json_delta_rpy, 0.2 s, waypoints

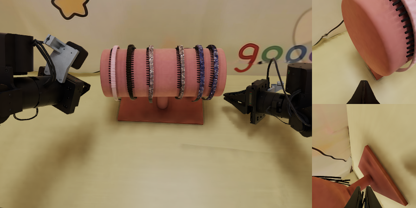R 379 -136 59, 51 75 -42, -53 -11 -84, 7. L 312 222 163, 66 -39 -64, -49 -87 2, 0. Camera -45 27 591, 59 5 -80, 6 -100 -3

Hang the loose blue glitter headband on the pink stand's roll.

{"right": {"position": {"x": -2.1, "y": -6.0, "z": -1.9}, "rotation": {"roll": -0.9, "pitch": 2.5, "yaw": -1.7}}, "left": {"position": {"x": 2.7, "y": 9.1, "z": -1.2}, "rotation": {"roll": 1.5, "pitch": 0.0, "yaw": 2.4}}}
